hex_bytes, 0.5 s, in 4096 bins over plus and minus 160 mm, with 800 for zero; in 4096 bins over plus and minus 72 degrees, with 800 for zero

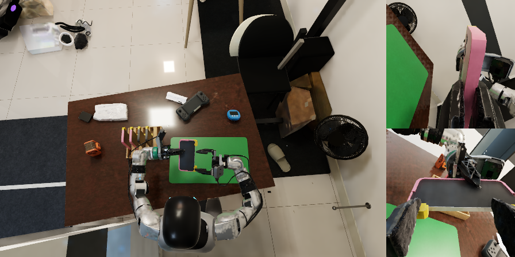R 12 940 192, -100 5 8, 4 -51 86, 78. L -61 938 237, 99 -11 3, -8 -85 -52, 10. Camera 1151, -1 94 35, 100 1 0

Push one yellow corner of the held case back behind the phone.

79280580280080080001F8057F87FB803803803FFF
